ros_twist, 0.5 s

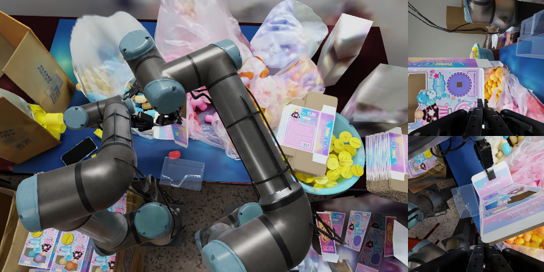R 275 80 409, -13 -22 -97, 90 -43 -2, 2. L 350 165 221, 0 -98 -17, 0 17 -98, 2. Camera -103 0 1209, 38 0 -93, 0 -100 0

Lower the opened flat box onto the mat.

right_twist: {linear: {x: 0.011, y: -0.004, z: 0.001}, angular: {x: 0.00, y: -0.01, z: 0.34}}
right_gripper: {position: 0.001}
left_twist: {linear: {x: 0.000, y: 0.000, z: 0.000}, angular: {x: 0.00, y: 0.00, z: 0.00}}
left_gripper: {position: 0.000}
